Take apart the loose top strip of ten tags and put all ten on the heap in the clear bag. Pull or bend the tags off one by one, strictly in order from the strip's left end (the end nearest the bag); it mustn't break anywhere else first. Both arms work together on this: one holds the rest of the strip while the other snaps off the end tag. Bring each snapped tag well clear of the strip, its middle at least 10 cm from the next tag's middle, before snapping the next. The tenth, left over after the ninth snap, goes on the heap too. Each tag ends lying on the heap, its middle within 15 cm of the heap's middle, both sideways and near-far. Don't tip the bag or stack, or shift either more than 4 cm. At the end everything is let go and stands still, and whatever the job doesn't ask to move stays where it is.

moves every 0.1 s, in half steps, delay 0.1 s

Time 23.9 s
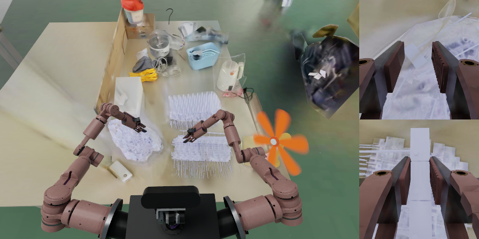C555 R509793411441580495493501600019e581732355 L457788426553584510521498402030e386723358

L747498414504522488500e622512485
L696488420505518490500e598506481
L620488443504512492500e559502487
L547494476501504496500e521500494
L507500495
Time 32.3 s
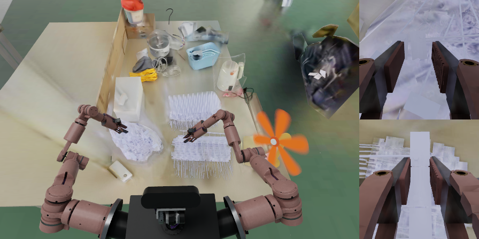C555 R509793411441581495493501600018e581732355 L412785427547587516532500405030e361724352

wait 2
L506476498
L511452496
L508466499
L503490501
hold
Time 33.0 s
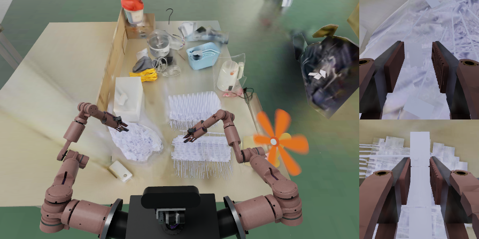C555 R509793411441581495493501600018e581732355 L414779427547587516531500405030e363723353

hold
L520506501499502498500e510504503
L571518502498504494500e538510510
L638530498498508490500e573518518
L692534489498512488500e605518519
L728530472498518488500e628512517
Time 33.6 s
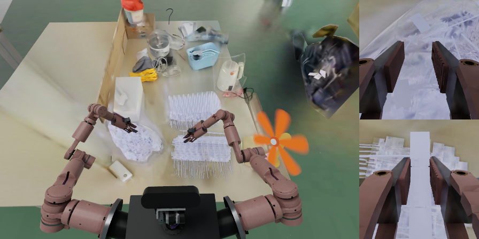C555 R509793411441581495493501600019e581732355 L439785426553584512527497404030e376725355

L745518455502520489500e638504509
L741506442505520490500e634498500
L712496433505522492500e623488493
L665488439505518496500e598484490
L600490459503510497500e559488491
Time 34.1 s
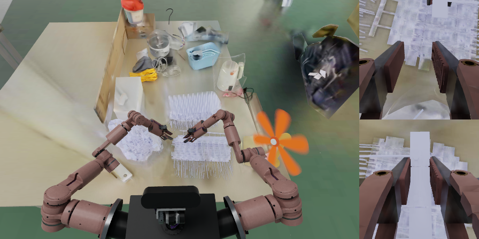C555 R509793411441581495493501600019e581732355 L495787413560580505509498400030e404725356

L539494484e519498495
L507500495
hold
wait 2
L507508502
L516518503
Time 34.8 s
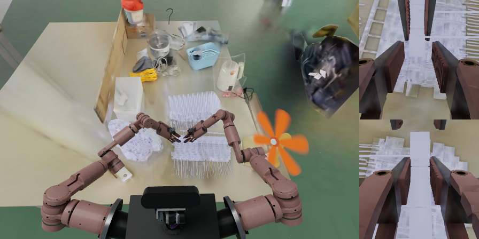C555 R509793411441581495493501600019e581732355 L501788411561579504508499400030e411724355

L510514503
L506508500
L504510501
L502508499500500500479
L502502499500500500479
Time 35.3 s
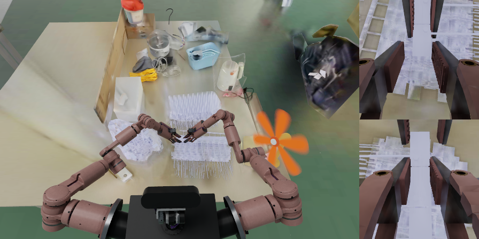C555 R509793411441581495493501600019e581732355 L502791411561579504508499400024e413723355

L500500500500500500486
L500500500500500500492
L500500500500500500492
L500500500500500500492
R500500500500500500514
R500500500500500500514
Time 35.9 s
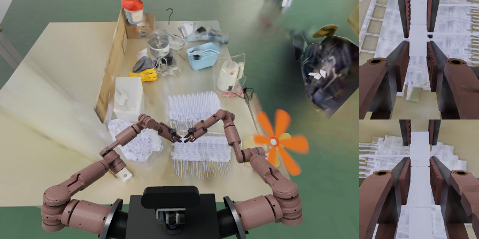C555 R510793411441581495493501600020e581732355 L503791411561579504508499400018e413723355

R500500500500500500511
hold
hold
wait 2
R503500501 L496510499
R504500501 L493522498
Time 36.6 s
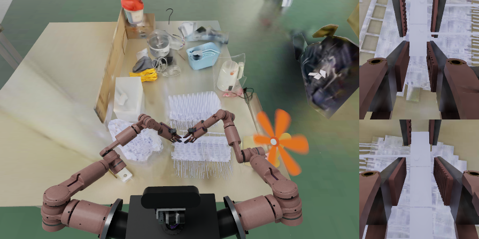C555 R510793411441581495493501600030e581732355 L503791411561579504508499400018e413723355

R504500501 L493520498
R504498501 L491520499
R504500501 L489522500
R504500501 L491518499
R504500501 L484508497
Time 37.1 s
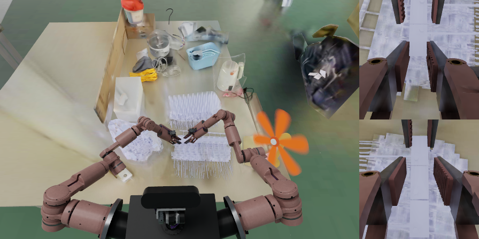C555 R510793411441581495492500600030e581732355 L502796410561579504507499400018e412726354

R504500501 L473502497
L478502499
R503508501 L480502499
R503514501 L478500497
R503512501 L480502499
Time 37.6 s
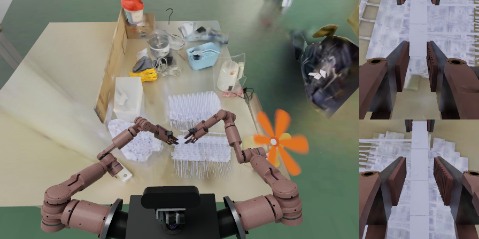C555 R511794411441581495492501600030e582733354 L496796410562579504507499400018e407729354

R497512499 L487502498
R491514499 L489502500
R493510498 L492502501
R493508498 L496500499
R491510499
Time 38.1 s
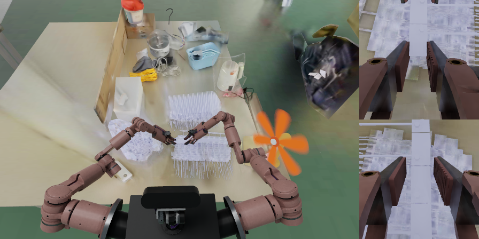C555 R510797411441581495493501600030e581733354 L493796410561579504507500400018e405731353

R494506500
R498502501500500500479
R500500500500500500479
R500500500500500500486
R500498500500500500491
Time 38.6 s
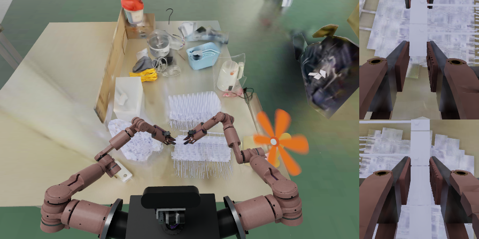C555 R510799411441581495493501600019e581733354 L493797410561579504507500400018e404731353

R500500500500500500491
R500500500500500500492
R500488500 L494490500
R500480500 L487480498
R501476502 L480476499
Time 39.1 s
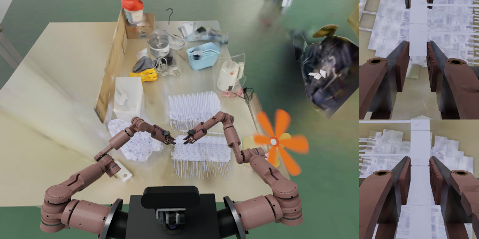C555 R509796411441581495493501600019e580733354 L492794410562579504507499400018e403731353

R501476502 L477476500
R501486502 L485486501
R500496500 L496496501
hold
hold
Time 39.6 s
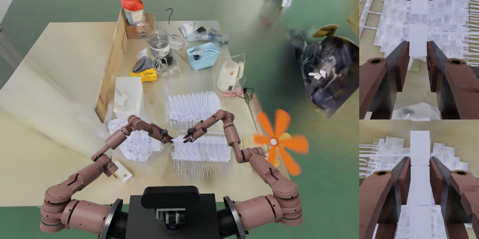C555 R509793411441581495493501600019e580732355 L489791410561579504507500400018e399732354

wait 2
L487502505e492500501
L454502521501496502490e466496506
L407502538499490504490e432492512
L369500548500486506490e404486512
L341496550501484508490e383476507
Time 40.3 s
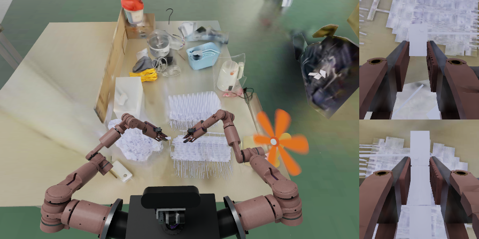C555 R509793411441581495493501600019e580732355 L471791416559580508513500401018e387729355

L323490541499484509490e372466500
L319482528500484511490e371456492
L323476516500484511490e376448482
L339476503497486510490e392444478
L366476496497488510490e413446477
